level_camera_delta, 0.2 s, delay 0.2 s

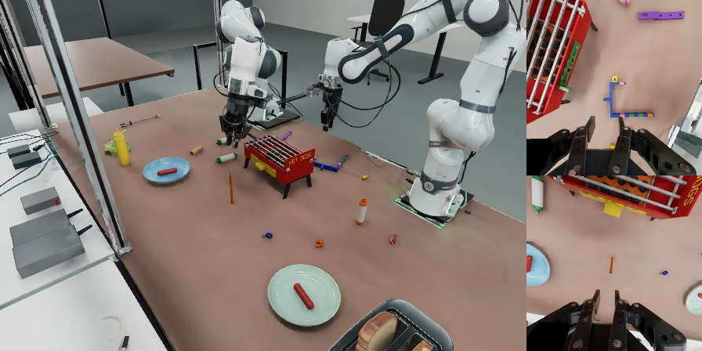R -110 551 1047, -18 96 -20, 78 2 -63, 24. L 273 600 1289, -2 100 -1, 51 1 86, 38. Camera 806, 0 55 84, 100 0 0

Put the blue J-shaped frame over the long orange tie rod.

R500500500500500500499 L505572497501498498499
